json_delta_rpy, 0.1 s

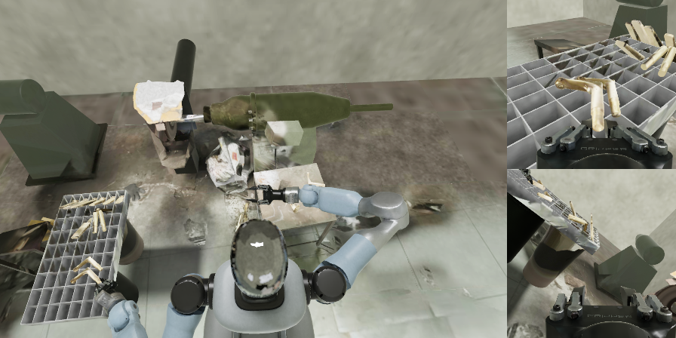R 464 25 205, 20 95 -24, 77 0 64, 49. L 126 694 105, 53 69 -50, 79 -61 0, 17. Camera -150 13 1352, 55 -2 -83, -5 -100 -1

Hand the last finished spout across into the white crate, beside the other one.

{"right": {"grip": 0.48}, "left": {"position": {"x": -2.1, "y": 4.5, "z": -7.0}, "grip": 0.00}}
